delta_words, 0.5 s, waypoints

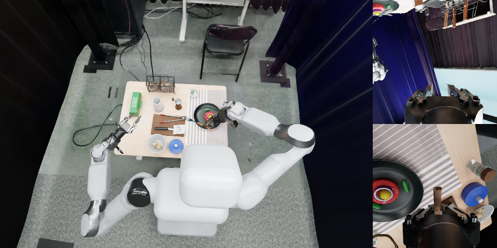R 125 1229 454, -54 84 3, -48 -28 -83, 15. L -262 1005 438, 68 -19 71, -73 -21 65, 32. Camera 1351, 1 94 35, 100 -1 0

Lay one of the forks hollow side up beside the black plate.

R right 76 down 52 near 15 tipaway 13 ccw 20 tipleft 2 close 15 L open 1
